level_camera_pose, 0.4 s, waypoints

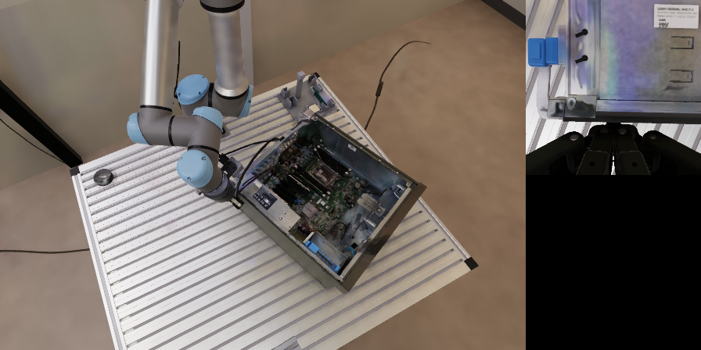R -94 872 372, 19 96 20, 73 0 -68, 0. Camera 997, 0 89 46, 100 0 0
R476718343519596520573500432000

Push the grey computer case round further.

R480718352520596519570500428000
